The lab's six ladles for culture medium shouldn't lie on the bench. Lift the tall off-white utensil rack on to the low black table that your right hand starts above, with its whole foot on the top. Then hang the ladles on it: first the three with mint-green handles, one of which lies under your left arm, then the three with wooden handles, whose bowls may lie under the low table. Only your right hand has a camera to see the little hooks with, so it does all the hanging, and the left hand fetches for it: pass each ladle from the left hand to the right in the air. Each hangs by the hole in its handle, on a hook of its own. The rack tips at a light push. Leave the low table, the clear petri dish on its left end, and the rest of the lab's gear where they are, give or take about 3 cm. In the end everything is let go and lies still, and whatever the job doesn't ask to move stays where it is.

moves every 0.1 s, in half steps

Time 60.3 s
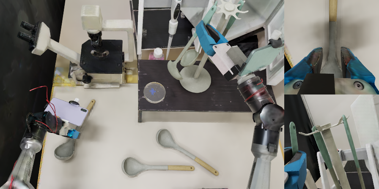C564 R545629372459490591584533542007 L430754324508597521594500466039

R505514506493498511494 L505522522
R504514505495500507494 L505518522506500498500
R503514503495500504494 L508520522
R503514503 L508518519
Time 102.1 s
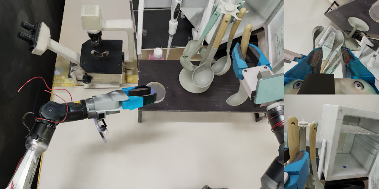C564 R574631355488506599598485513020 L515671335593524528463556574040

R541484520504512480490
R528490521504510486490
R512498521504506492490
R504500520503504495490
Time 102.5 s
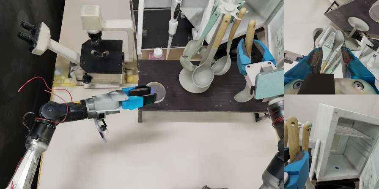C564 R577630358492505600597477508020 L515671335593524528463556574040

R501502520
R504506520
R504510520
R507510520
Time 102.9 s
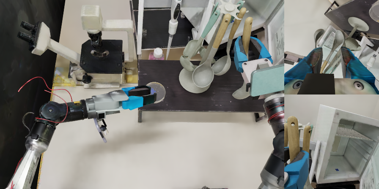C564 R576630360492504600597476508020 L515671335593524528463556574040

R507508515
R509506511
R509504508
R511504507
